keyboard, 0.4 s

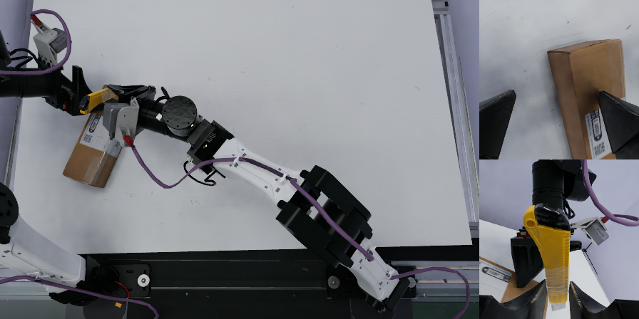R -259 579 242, -95 -8 30, 29 -57 77, 22. L -353 679 281, 58 72 37, 79 -38 -49, 95. Camera 749, 0 98 19, 100 0 0

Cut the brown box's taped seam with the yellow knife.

R> a1 f5 w1 x11 L> a1 r2 w2 j1 x1
